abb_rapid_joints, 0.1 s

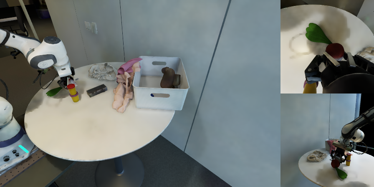R joints 15 -29 -15 -159 13 139 56, 392 57 46, 14 30 -94, 89 38 25, 64. Camera 65 -838 612, 60 51 -62, 65 -76 0
MoveAbsJ [15.1,-29.3,-15.4,-159.2,12.9,138.7,56.2], vmax, fine, tool0;
g_MoveTo 63.5;

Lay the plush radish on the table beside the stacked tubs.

MoveAbsJ [15.4,-29.9,-15.8,-160.4,13.5,139.2,54.9], vmax, fine, tool0;
g_MoveTo 23.7;
